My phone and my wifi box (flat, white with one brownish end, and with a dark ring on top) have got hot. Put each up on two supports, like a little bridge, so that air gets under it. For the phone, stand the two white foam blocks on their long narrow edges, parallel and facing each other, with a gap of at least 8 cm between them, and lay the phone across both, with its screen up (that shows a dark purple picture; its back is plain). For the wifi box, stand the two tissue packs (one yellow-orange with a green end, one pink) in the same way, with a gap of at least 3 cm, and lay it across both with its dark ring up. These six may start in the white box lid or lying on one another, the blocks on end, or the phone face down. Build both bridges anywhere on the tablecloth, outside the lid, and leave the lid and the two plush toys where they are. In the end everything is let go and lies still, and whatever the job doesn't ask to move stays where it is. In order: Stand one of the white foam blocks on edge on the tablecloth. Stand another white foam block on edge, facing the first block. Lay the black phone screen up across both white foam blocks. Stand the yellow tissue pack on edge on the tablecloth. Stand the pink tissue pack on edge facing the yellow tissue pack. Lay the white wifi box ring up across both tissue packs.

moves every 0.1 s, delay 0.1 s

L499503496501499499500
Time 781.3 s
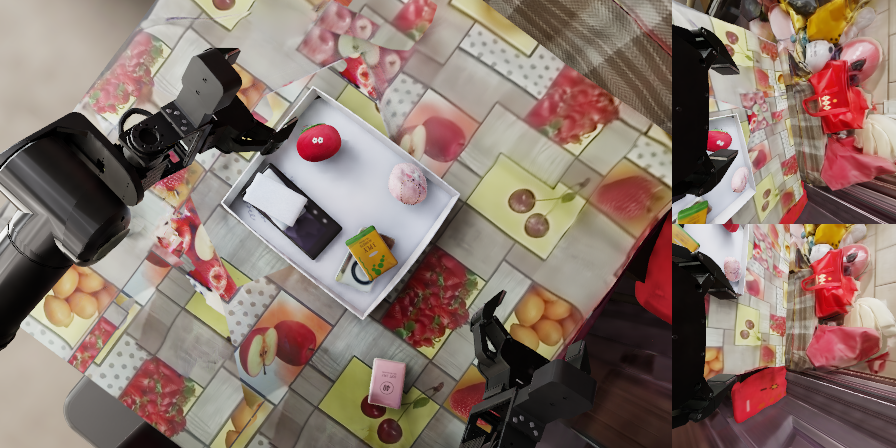C588 R568683233546556569584498446108e492651127 L483686305561558553564503423107e389652216

L499506491501498499500
L497517479502495498500
L496521472503493496500e480494477
L496521476500496498500e477494493
L495519479502497499500
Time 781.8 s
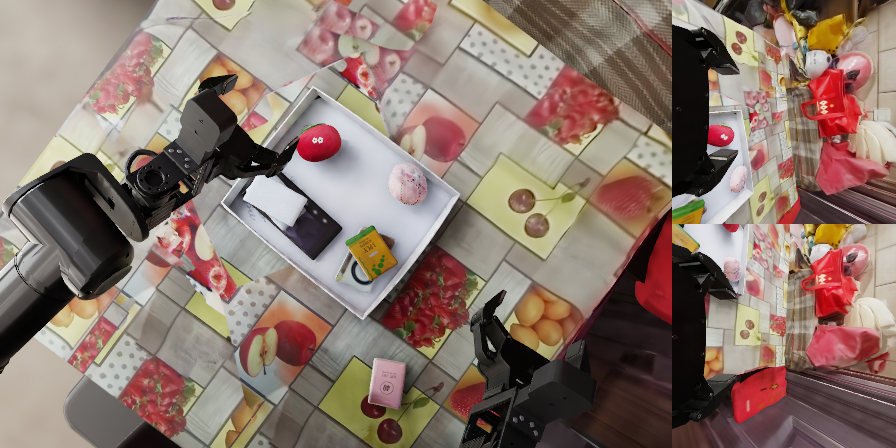C588 R568683233546556569584498446108e492651127 L482691298559553561570503429107e386651209

L497519475504495497500
L496523472501496498500
L496522473501495498500e487495494
L496521473503493497500e487495497
L497522473502496498500
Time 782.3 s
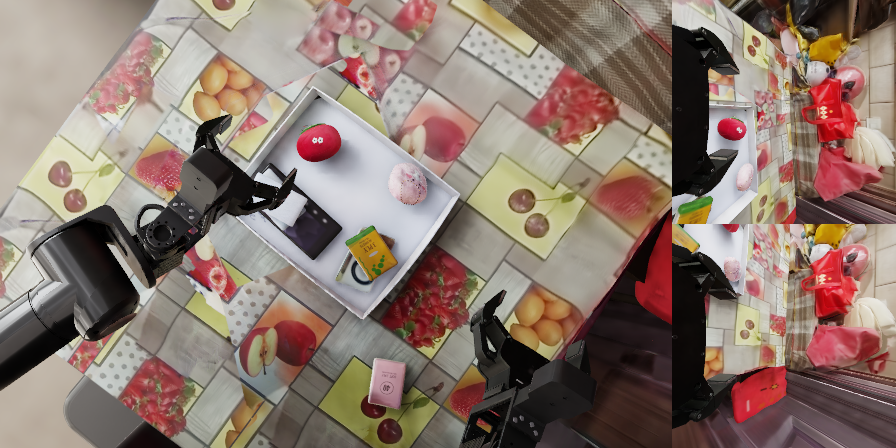C588 R568683233546556569584498446108e492651127 L480700287555544571578504438107e380648203

L497521473501496498495
L496520474502494497495e499499497
L496521474502495498500e497500504
L498517479502498499500
L500512483502497498500
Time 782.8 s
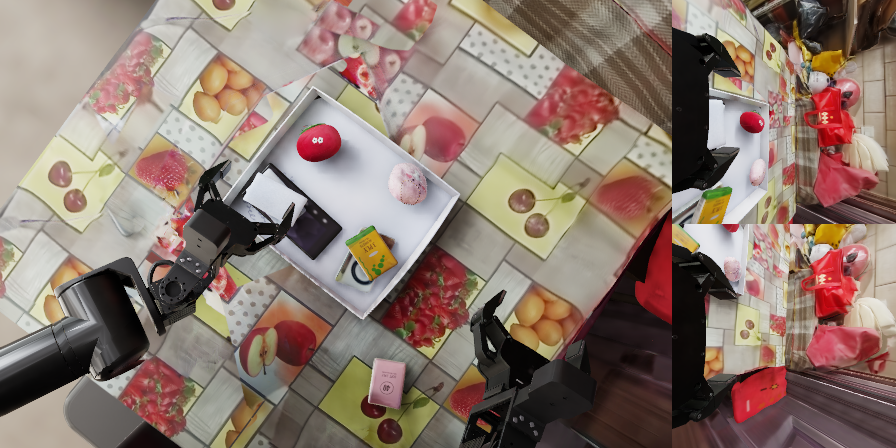C588 R568683233546556569584498446108e492651127 L477708276550539577583503444103e379647201

L499511486501497498500
L500510488500498499500e499503514
L499507492501498499500e496503520
L503504493
L501505492501499500500
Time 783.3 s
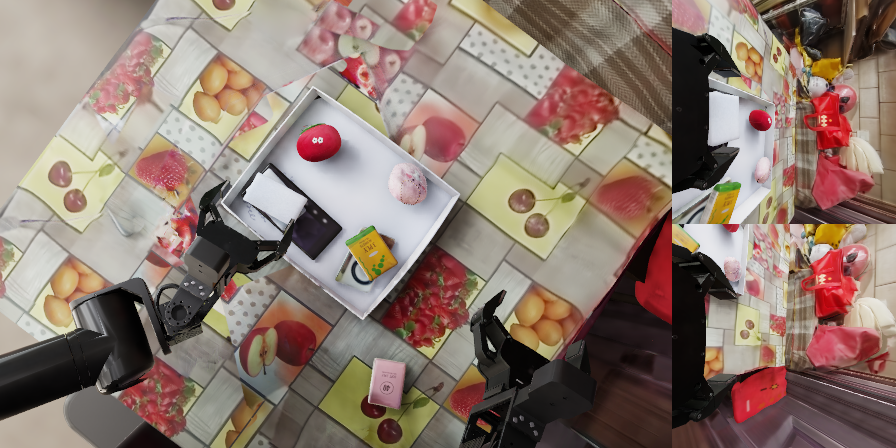C588 R568683233546556569584498446108e492651127 L477712270548536580586501448103e380648204

L499505494
L501505493500499499500e501502514
L500504495501499499500e500503519
L503502497
L502501497
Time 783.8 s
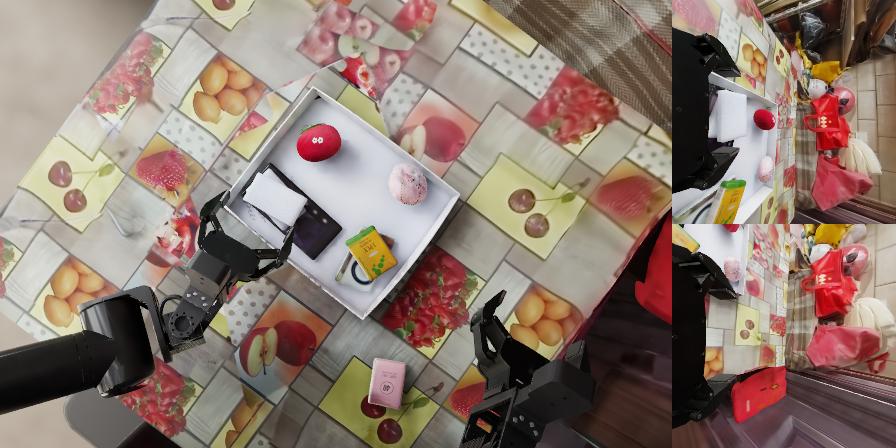C588 R568683233546556569584498446108e492651127 L476714268546534582587501450103e381649207

hold
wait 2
L502503503
L505506507
L510511512500499500500
L512514517e521507519
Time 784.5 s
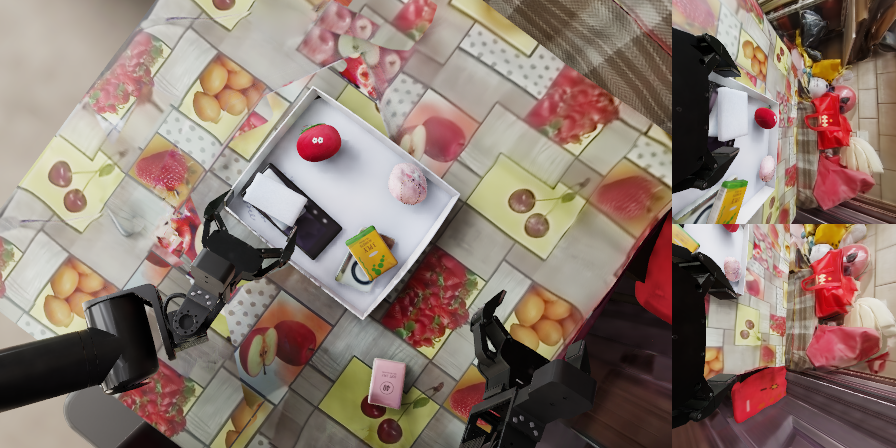C588 R568683233546556569584498446108e492651127 L478717269546534582587502450103e384650209

L510512516e517505521
L509507511
L505504504500500500472
L503501501499500499472
L501500500499500499480
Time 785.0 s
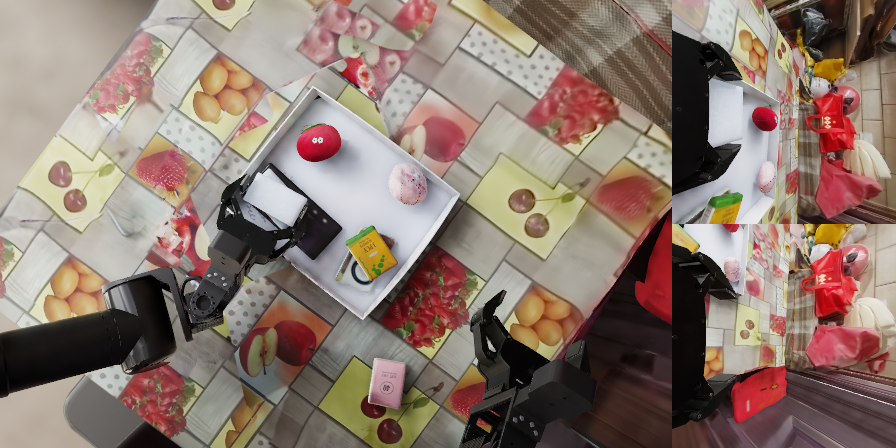C588 R568683233546556569584498446108e492651127 L481721274546534582587501451090e390652214

L501500500500500500491
L501500500500500500491
L500500500500500500491
L500491500
L500481500
L500476500e482496512
L500476499e483495513
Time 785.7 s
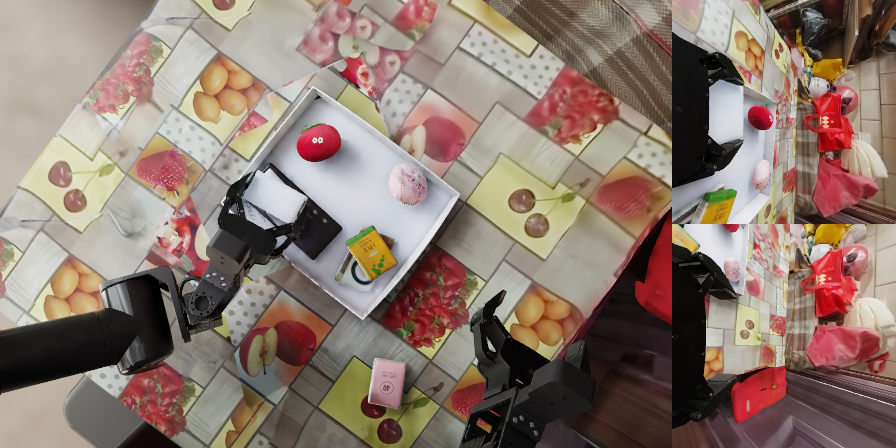C588 R568683233546556569584498446108e492651127 L481715274545535583588501452084e386651215

L503485498
L501494498
L499501499
hold
hold
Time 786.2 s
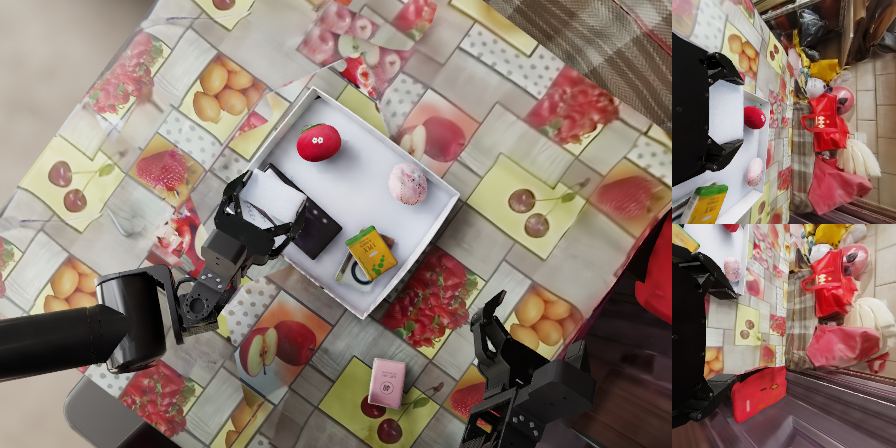C588 R568683233546556569584498446108e492651127 L481711274546534582587501451084e382650218

L497501500498500501490
L494502500495500503490
L489501502491499505490
L484500504487498506490
L482499505485498506490
L482499506485499506490
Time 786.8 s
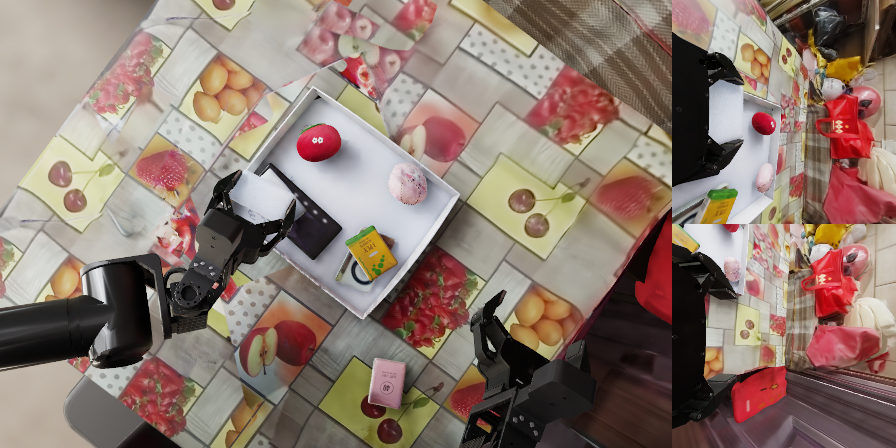C588 R568683233546556569584498446108e492651127 L476713274541552575588500452084e377648221

L482499507485499507490
L481499507485498507490
L481497507486498507490
L481497507486498507490
L482496508485498507490
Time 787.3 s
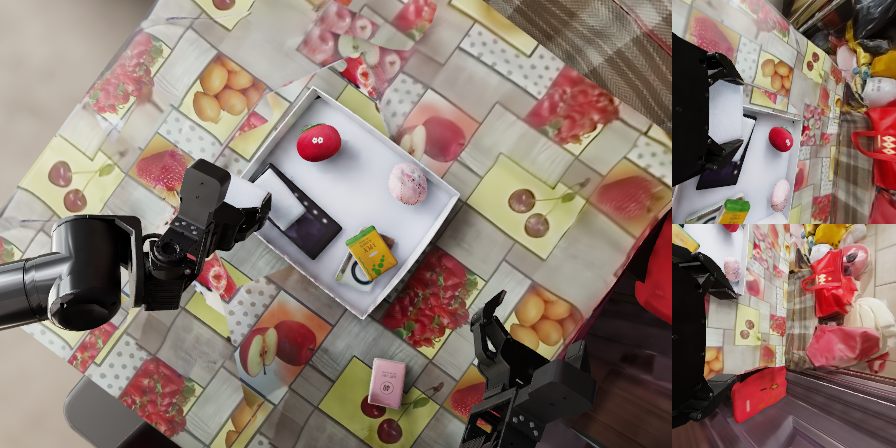C588 R568683233546556569584498446108e492651127 L466715275530577556589498455084e370644228

L482495510485498507490
L482495512486499507490
L481496511486499507490
L480498511486498508490
L481499511486498508490
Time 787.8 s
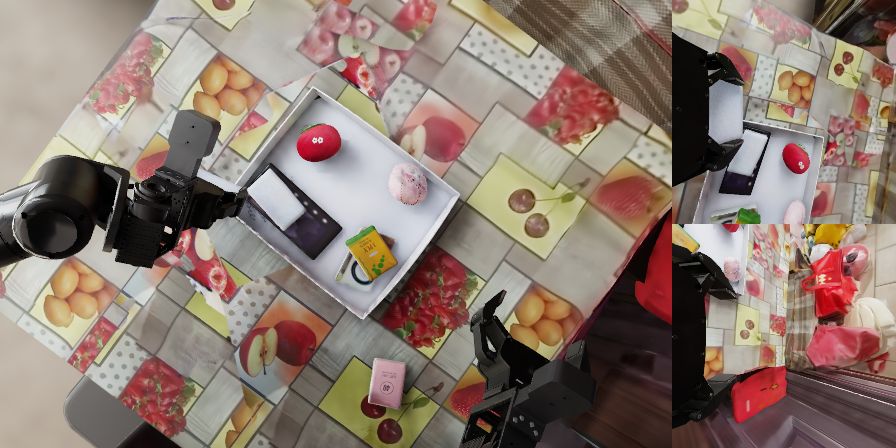C588 R568683233546556569584498446108e492651127 L455715276515595527590498457084e370641238

L482502511486498507490
L482505511485497508490e514500518
L483509509485498508490e517499520
L486510508485498507490
L484511507484498508490
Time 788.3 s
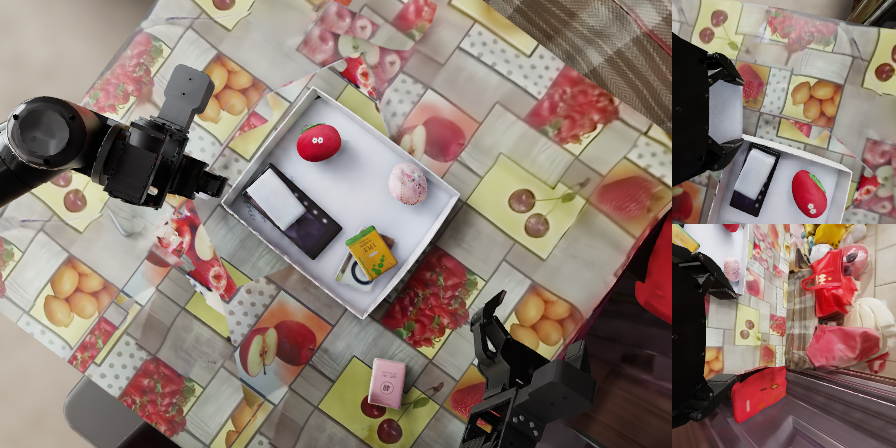C588 R568683233546556569584498446108e492651127 L447718278502600501592498460084e376640247

L484511507484498509490
L485512507485498509490
L486513506486498507490e524488530
L493508504492499504490e512488522
L493508506497500504490
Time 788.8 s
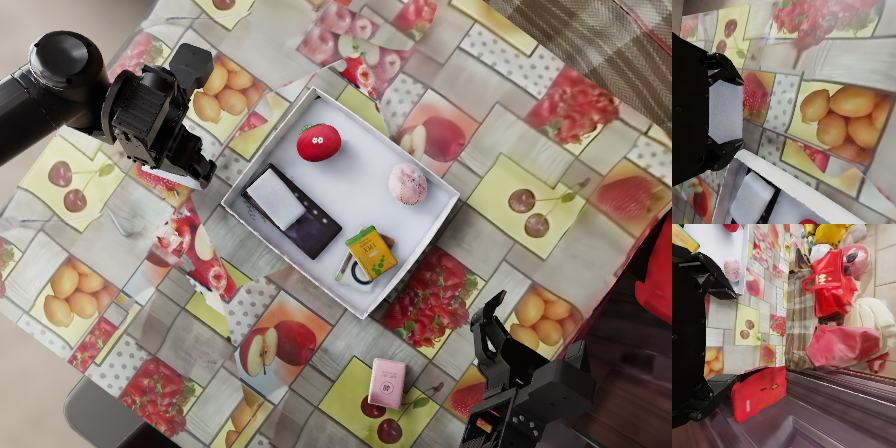C588 R568683233546556569584498446108e492651127 L439724280489596473593500463084e387637259

L497511500497500502490
L497511500497500502490
L499506500
L501505501
L501507500e504496506
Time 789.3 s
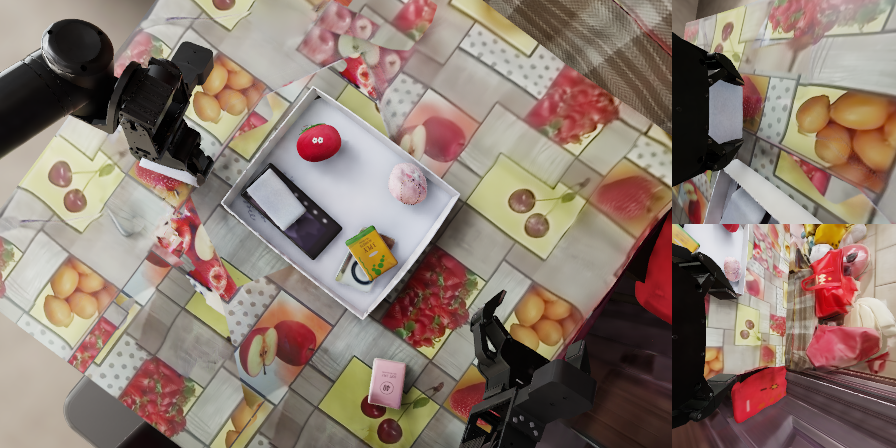C588 R568683233546556569584498446108e492651127 L438728280486594469593501463084e392636262

L501507500e504496506
L498506502
L500506501
L501505499
L501503500499500500521
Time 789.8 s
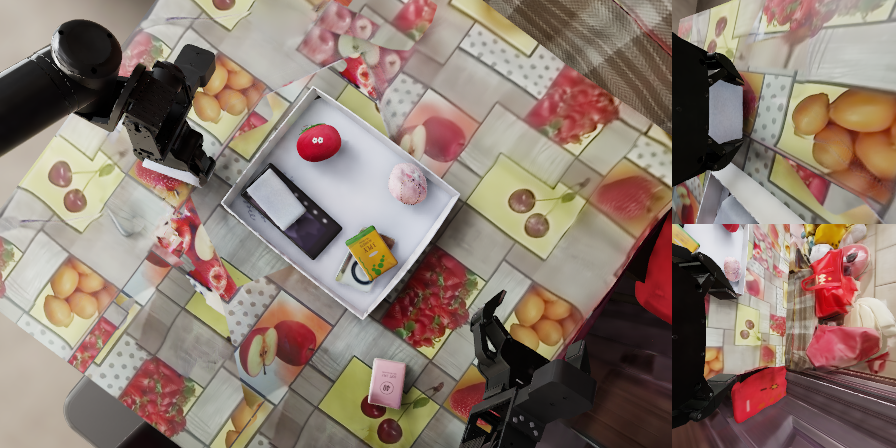C588 R568683233546556569584498446108e492651127 L438731280486594469593501463084e394635264

L501501500499500500521
L502500500500500500516
hold
hold
hold
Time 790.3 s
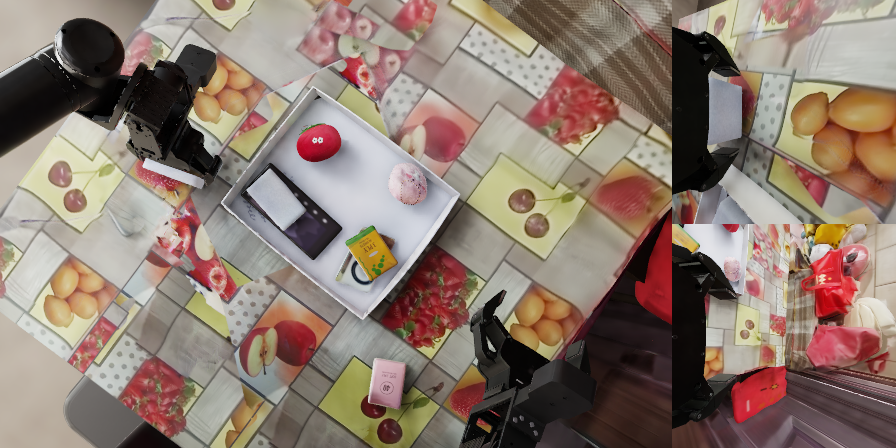C588 R568683233546556569584498446108e492651127 L438732280486594469593501463104e394635264

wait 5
L500493501
L500485503
L501471508
L502459509
L511464506502503498500
L517474502502506498500e495487513
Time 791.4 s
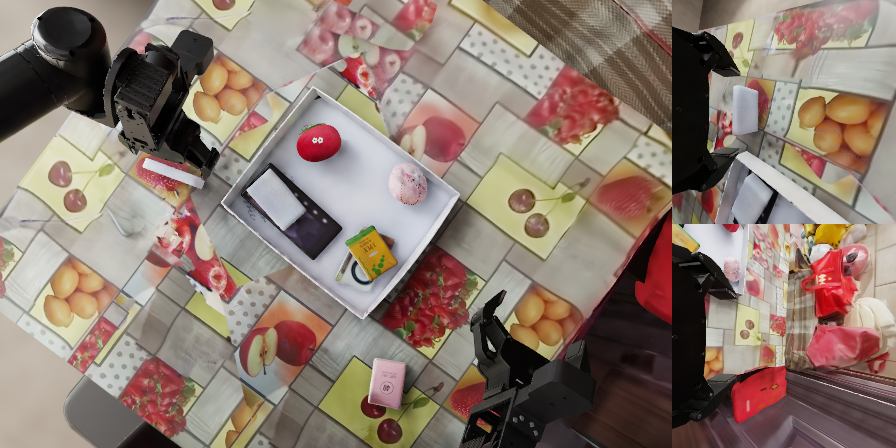C588 R568683233546556569584498446108e492651127 L440717282486594469592501461104e391633265

L527488496502509498500e510490514
L530499495504512499500
L527502492502509499500
L526503493502508499500
L529505494503510499500e527494509
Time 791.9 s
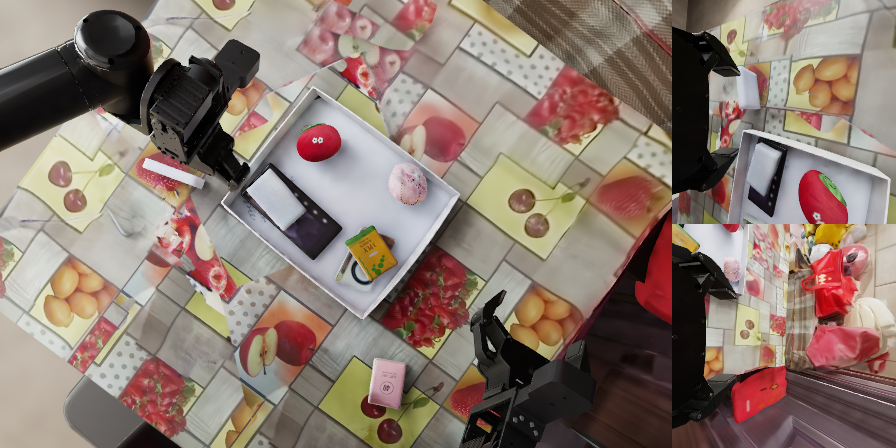C588 R568683233546556569584498446108e492651127 L452715279484595474586501448104e396632268

L528503492501509498500e524492510
L525503497503510499500
L528505493503510499500
L528503492502509498500
L522503495501507499495
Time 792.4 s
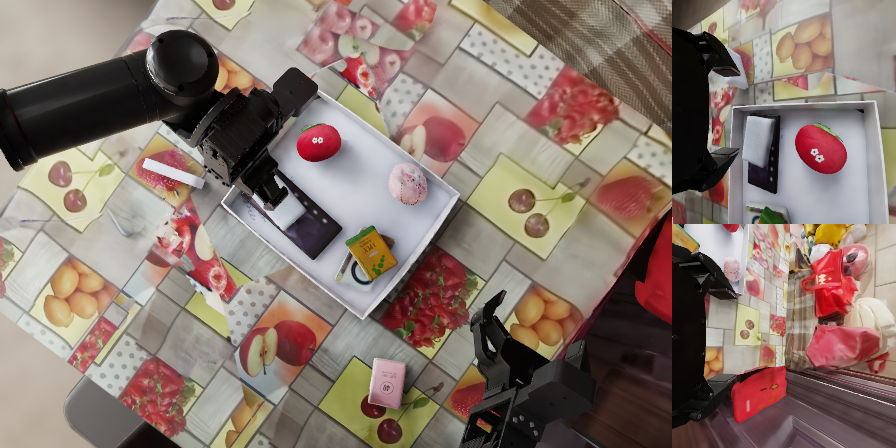C588 R568683233546556569584498446108e492651127 L467718274483597481575501434104e410631269

L518503497501506499495e521493503
L517502497501505499500e517493503
L511501501502504500500
L510501499501503500500
L507501499501503500500
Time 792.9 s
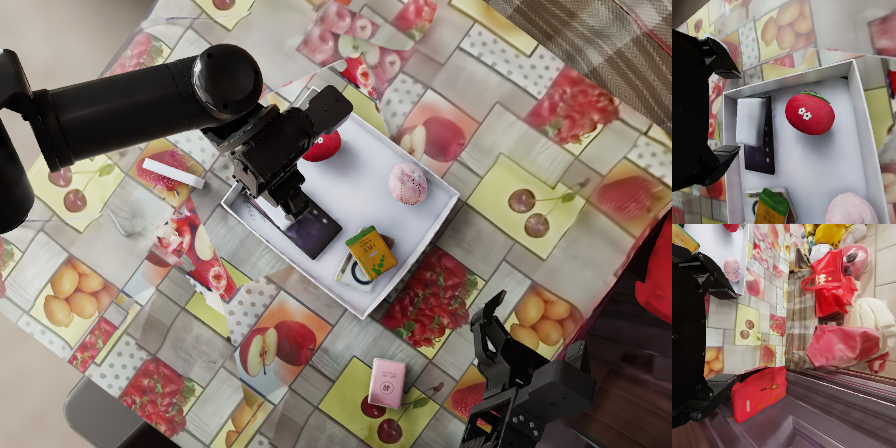C588 R568683233546556569584498446108e492651127 L475719271482597484569500427100e420629269

L507501499
L507501499501502499500
L507501500
L507500499501503500500
L504500500
